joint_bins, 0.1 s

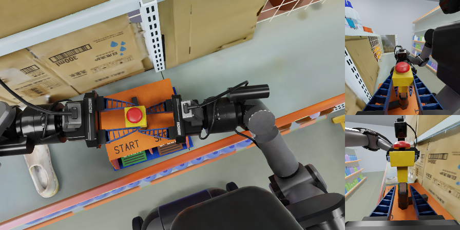R joints -11 -20 6 -123 -92 61 -144, 333 46 168, 23 97 -1, 97 -23 0, 39. L joints -88 75 -96 -89 19 -74 28, 335 56 245, -23 -97 -1, -97 23 -1, 44. Camera 205 11 846, 18 -6 -98, -33 -94 0

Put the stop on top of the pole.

128 125 131 128 126 123 128 96 129 128 128 128 128 128 129 0
